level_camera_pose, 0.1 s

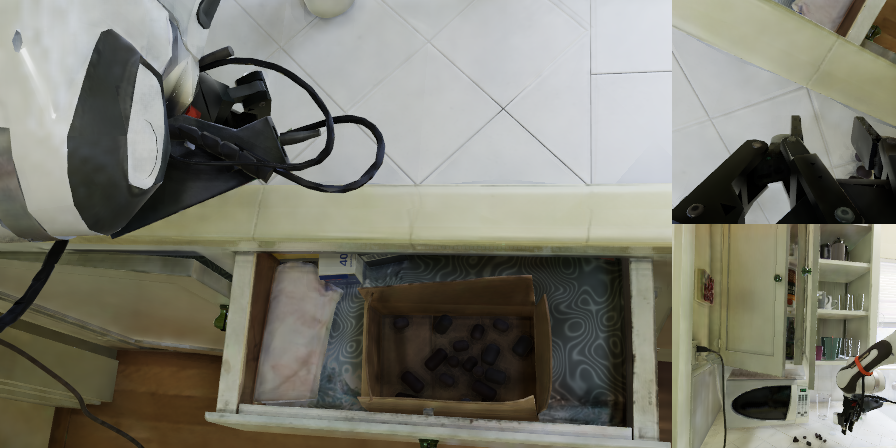R -271 624 289, -5 100 9, -95 -2 -32, 42. Camera 711, -25 92 31, 97 26 0
R432656322495600509405498468042

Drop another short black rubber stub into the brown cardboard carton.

R416661333495600508412499453043
